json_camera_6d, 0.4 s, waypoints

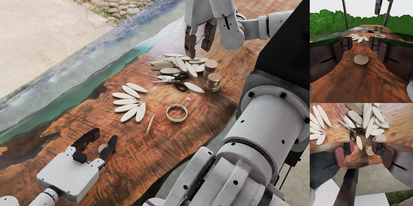R 178 -213 1336, -1 68 74, 82 -42 39, 70. L -179 123 1187, 42 -51 75, 90 34 -28, 66. Camera 1021, 0 -68 -74
{"right": {"position": [0.178, -0.213, 1.336], "rotation": [-0.576, -0.606, 0.549, 0.818, -0.420, 0.394], "gripper": 0.070}, "left": {"position": [-0.179, 0.123, 1.187], "rotation": [0.113, -0.792, -0.600, 0.898, 0.339, -0.279], "gripper": 0.066}}

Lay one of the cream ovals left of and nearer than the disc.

{"right": {"position": [0.178, -0.213, 1.336], "rotation": [-0.575, -0.607, 0.549, 0.818, -0.420, 0.394], "gripper": 0.071}, "left": {"position": [-0.179, 0.123, 1.187], "rotation": [0.113, -0.792, -0.601, 0.898, 0.340, -0.279], "gripper": 0.074}}
